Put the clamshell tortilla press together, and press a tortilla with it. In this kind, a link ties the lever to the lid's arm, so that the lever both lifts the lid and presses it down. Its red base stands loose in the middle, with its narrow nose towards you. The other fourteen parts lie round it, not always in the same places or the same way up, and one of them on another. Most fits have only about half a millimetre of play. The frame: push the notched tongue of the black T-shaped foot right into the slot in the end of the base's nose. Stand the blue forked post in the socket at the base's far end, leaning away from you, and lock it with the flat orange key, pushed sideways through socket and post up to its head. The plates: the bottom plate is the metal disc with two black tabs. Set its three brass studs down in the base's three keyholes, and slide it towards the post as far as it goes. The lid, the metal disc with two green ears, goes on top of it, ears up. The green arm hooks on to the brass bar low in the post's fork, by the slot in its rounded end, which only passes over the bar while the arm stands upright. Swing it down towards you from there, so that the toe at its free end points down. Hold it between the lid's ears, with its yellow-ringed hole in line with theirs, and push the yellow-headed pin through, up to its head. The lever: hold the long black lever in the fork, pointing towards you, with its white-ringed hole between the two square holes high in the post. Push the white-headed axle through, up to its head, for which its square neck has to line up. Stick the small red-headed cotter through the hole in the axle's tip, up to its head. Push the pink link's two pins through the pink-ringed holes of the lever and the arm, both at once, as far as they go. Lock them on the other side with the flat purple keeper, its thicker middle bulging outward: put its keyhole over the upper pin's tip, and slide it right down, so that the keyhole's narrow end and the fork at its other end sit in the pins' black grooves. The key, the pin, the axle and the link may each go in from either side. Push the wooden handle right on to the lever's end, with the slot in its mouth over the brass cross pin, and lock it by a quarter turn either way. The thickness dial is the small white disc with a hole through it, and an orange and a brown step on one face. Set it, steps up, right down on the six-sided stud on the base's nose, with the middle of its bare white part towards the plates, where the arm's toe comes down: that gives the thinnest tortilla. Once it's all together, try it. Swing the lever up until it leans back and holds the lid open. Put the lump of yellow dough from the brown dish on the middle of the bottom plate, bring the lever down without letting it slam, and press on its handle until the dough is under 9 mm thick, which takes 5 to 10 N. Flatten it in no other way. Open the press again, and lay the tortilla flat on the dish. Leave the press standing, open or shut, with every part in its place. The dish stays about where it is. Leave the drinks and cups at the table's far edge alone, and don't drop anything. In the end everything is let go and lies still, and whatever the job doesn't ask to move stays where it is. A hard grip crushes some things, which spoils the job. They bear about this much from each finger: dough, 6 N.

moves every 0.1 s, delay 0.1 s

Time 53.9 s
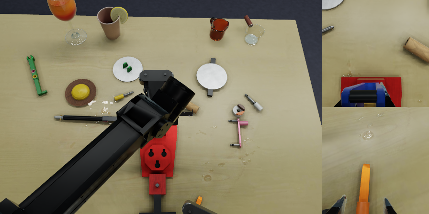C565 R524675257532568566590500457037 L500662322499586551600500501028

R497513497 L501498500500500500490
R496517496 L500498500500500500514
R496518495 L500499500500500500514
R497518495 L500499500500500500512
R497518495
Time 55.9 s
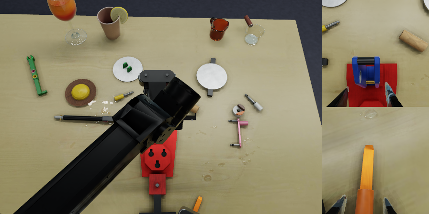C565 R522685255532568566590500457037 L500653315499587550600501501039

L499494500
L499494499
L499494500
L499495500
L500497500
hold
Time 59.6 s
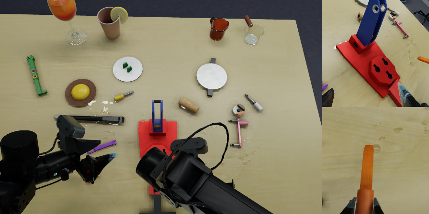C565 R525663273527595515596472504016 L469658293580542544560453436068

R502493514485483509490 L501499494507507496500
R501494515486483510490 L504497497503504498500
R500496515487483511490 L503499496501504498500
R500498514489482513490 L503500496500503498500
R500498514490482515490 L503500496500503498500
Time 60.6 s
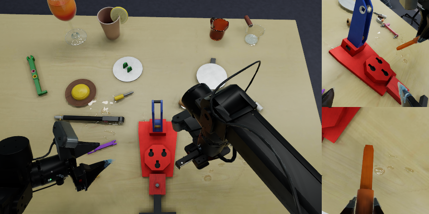C565 R528662288493599485584514552016 L469658291585534541552456427068

R497503517501483519490
R497504518503483519490
R497506518504483519490
R497505518506484520490
R496505518507485520490
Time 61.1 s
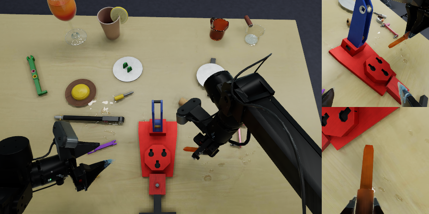C565 R529665295472594481564533569016 L469658291585534541552456427068

R496507518509485520490
R496508518510485519490
R496508518512486519490
R496507518513486519490
R497508518514487519490
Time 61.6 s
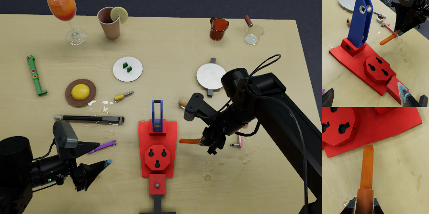C565 R529670303452586483539538584016 L468658291585534541552456427068

R497508518515487518490
R497508518516488518490
R497507518517488517490
R496507518518489517490
R497507518519490516490
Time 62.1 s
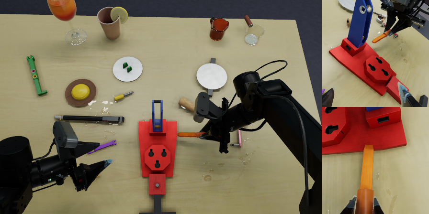C565 R530677310436576490516527595016 L468658291585534541552456427068

R496506517519491515490
R496505516518492514490
R496500512513494511490
R493498509510495509490
R490497507509496508490
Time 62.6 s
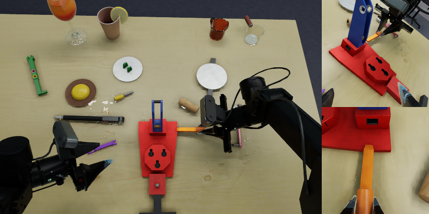C565 R529682316425566497503507600016 L468658291585534541552456427068

R490497506507497507490
R490496504505498505490
R489494502503499505490
R488494502502499504490
R488493502502499504490
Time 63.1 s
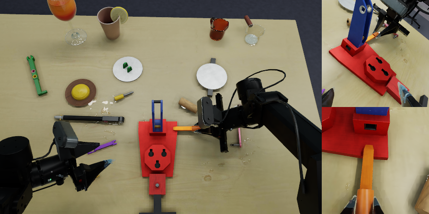C565 R526683317423563499500501600016 L468658291585534541552456427068

R489492502502499504490
R493493502502500504490
R496493502501500504490
R497492502501500504490
R497492502502499504490
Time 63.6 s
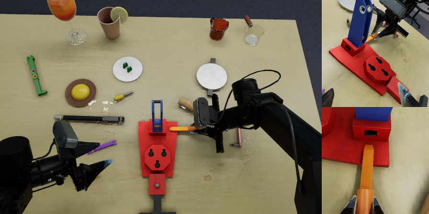C565 R524683317422563499500501600016 L468658291585534541552456427068

R497492502502499504490
R497492502502499504490
R497493502501500503490
R498495502
R499496501
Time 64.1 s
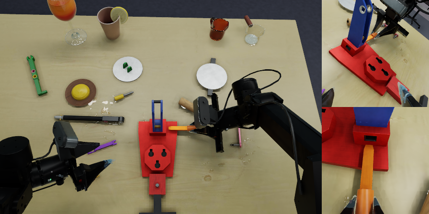C565 R523682317421561499499501600016 L468658291585534541552456427068

R500497501
hold
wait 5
R499499500
R498499500
R496499500
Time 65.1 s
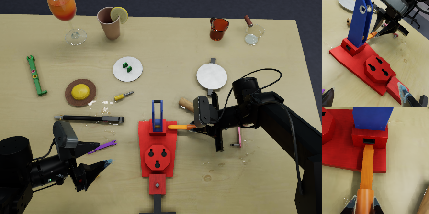C565 R523681317420560500500500600016 L468658291585534541552456427068

R493499500
R494500500
R493501500
R493501501
R493501501
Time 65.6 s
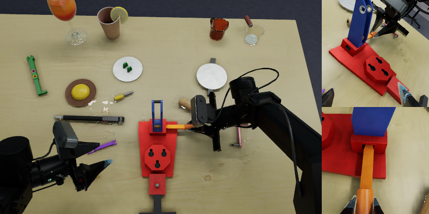C565 R521681317420560500500500600016 L468658291585534541552456427068

R492501500
R491500500
R491500501
R491500502
R491500501
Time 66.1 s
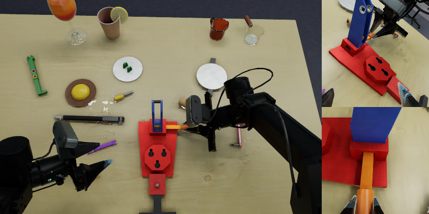C565 R518681317421561499500501600016 L468658291585534541552456427068

R491500501
R491500501
R490500501
R491500501
R490500501
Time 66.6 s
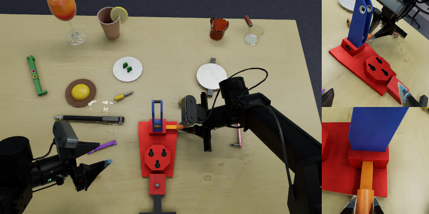C565 R515681317421561500500501600016 L468658291585534541552456427068

R490500502
R490500501
R490500501
R490500502
R490500502
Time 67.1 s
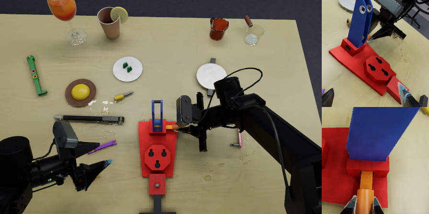C565 R512681317421562500500501600016 L468658291585534541552456427068

R490500501
R489499501
R491499501
R491499501501498502490
R490498500501498503490
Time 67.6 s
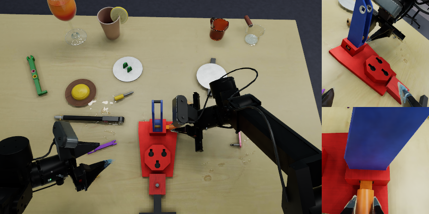C565 R510681317421562500501501600016 L468658291585534541552456427068

R490498500501498503490
R491497500501498503490
R493497500501498503490
R494498500501498503490
R494498500501498503490
